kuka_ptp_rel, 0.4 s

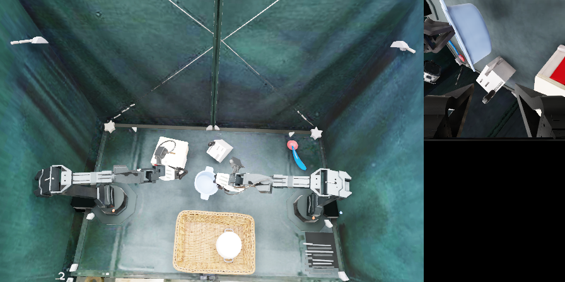R joints -11 0 27 -4 31 92, 70 -32 98, 12 53 -84, 11 84 54, 4. L joints 14 -29 52 37 16 -98, 115 135 153, 35 -74 -57, 32 67 -67, 54. Camera -281 14 1317, 43 -1 -90, 4 -100 2

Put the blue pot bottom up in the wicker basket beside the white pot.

R: PTP_REL {A1 0.92, A2 -6.49, A3 11.36, A4 -3.08, A5 -20.29, A6 -0.30}
R: GRIP(0.0)
L: PTP_REL {A1 4.93, A2 3.07, A3 0.93, A4 0.71, A5 -21.57, A6 -2.33}
L: GRIP(54.7)
